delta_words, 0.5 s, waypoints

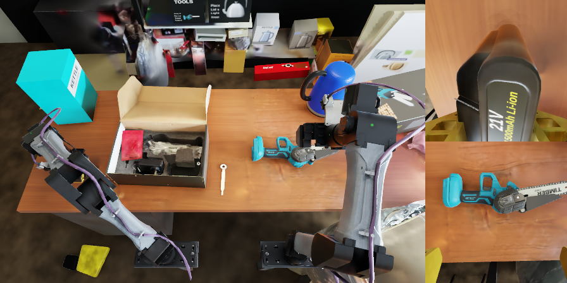R 292 618 358, 0 89 45, 100 2 -2, 93. L -492 834 349, 1 100 -3, 5 3 100, 34. Camera 923, -2 87 49, 100 2 0

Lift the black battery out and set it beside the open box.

R right 0 L left 2 down 7 away 2 tipaway 0 close 10
